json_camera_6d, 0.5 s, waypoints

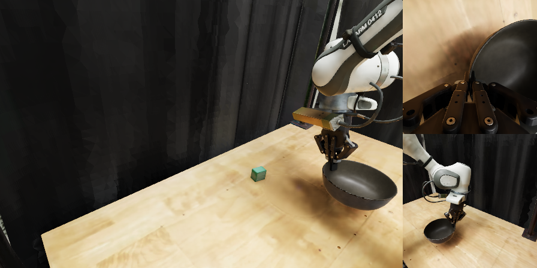R 381 93 710, 6 97 24, 32 21 -92, 5. Camera 484, 5 -88 -47
{"arm": {"position": [0.381, 0.093, 0.710], "rotation": [0.947, -0.132, 0.293, 0.316, 0.212, -0.925], "gripper": 0.005}}

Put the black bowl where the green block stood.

{"arm": {"position": [0.389, 0.122, 0.725], "rotation": [0.940, -0.125, 0.317, 0.338, 0.229, -0.913], "gripper": 0.000}}
